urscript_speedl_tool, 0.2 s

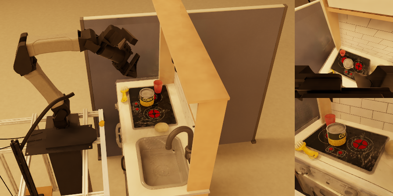R -73 826 1130, 66 64 40, 51 1 -86, 72. Camera 1074, 0 65 76, 100 0 0

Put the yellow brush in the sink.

speedl(in_tool([-0.049, -0.068, 0.045, 0.55, -0.02, -0.47]), a=5)
rq_move(41)
